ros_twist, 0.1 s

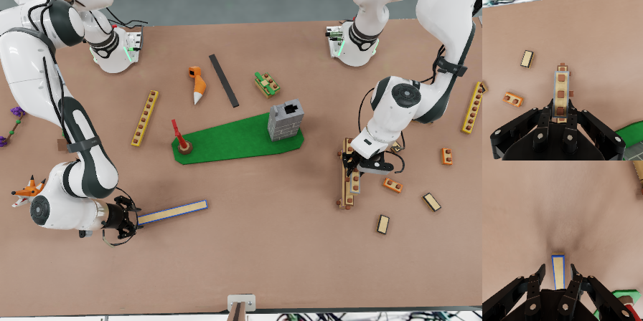R 707 -344 44, -8 32 -94, -98 -22 0, 58. L 579 404 105, 27 -7 -96, -18 -98 2, 32. Camera 867 30 1046, -34 -1 -94, 2 100 -2

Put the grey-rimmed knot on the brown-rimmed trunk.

right_twist: {linear: {x: 0.000, y: 0.000, z: 0.000}, angular: {x: 0.00, y: 0.00, z: 0.00}}
right_gripper: {position: 0.057}
left_twist: {linear: {x: -0.001, y: 0.001, z: -0.005}, angular: {x: -0.04, y: 0.02, z: -0.06}}
left_gripper: {position: 0.000}
